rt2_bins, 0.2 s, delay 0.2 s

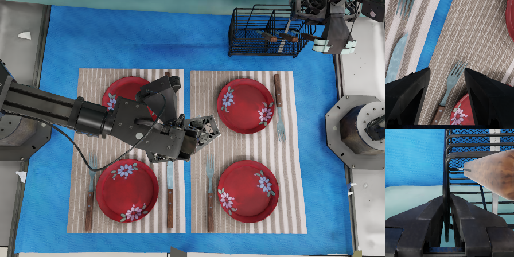R 272 -302 124, 21 0 -98, -1 100 0, 2. L -50 9 145, 20 -13 -97, 39 -90 20, 32. Camera -167 14 799, 21 -3 -98, 2 -100 3

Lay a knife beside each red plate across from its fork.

0 128 128 128 128 128 128 255 146 116 134 119 138 134 121
